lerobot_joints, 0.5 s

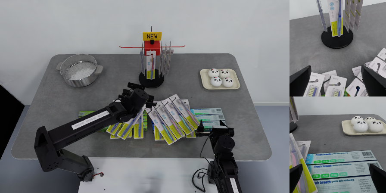R joints 3 2 0 -12 3 2, 239 -304 112, 97 -2 -26, -2 -100 -3, 92. L joints -52 82 68 -25 -34 -20, 324 48 229, 82 -16 -55, -23 -97 -5, 70. Camera -153 3 918, 56 3 -83, 2 -100 -2
{"right_j1.pos": 3.5, "right_j2.pos": 1.9, "right_j3.pos": 0.4, "right_j4.pos": -11.6, "right_j5.pos": 3.1, "right_j6.pos": 2.2, "right_grip.pos": 100, "left_j1.pos": -51.9, "left_j2.pos": 81.6, "left_j3.pos": 67.7, "left_j4.pos": -25.1, "left_j5.pos": -33.9, "left_j6.pos": -20.0, "left_grip.pos": 76}

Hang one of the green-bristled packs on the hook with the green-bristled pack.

{"right_j1.pos": 3.5, "right_j2.pos": 1.9, "right_j3.pos": 0.4, "right_j4.pos": -11.6, "right_j5.pos": 3.1, "right_j6.pos": 2.2, "right_grip.pos": 100, "left_j1.pos": -39.1, "left_j2.pos": 78.5, "left_j3.pos": 66.9, "left_j4.pos": -43.2, "left_j5.pos": -13.1, "left_j6.pos": -12.8, "left_grip.pos": 48}
